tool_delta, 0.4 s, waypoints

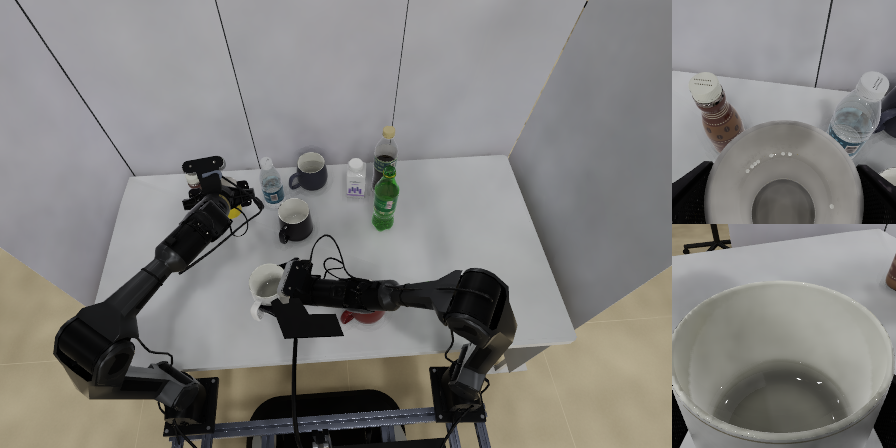R -156 847 370, -89 38 25, 26 0 96, 90. L -261 729 553, -15 64 76, 98 0 19, 73. Camera 975, -1 84 54, 100 1 0

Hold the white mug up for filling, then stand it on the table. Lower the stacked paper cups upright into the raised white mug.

R546495496511509497470 L500506463489500509498
